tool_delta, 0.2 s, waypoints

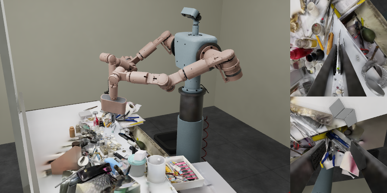R -225 777 1971, -1 100 0, -16 0 99, 54. L -198 783 1708, -8 93 35, 97 15 -18, 5. Camera 908, 0 34 94, 100 0 0

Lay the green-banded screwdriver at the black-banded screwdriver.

R452482505500492519504 L507503514499501509495
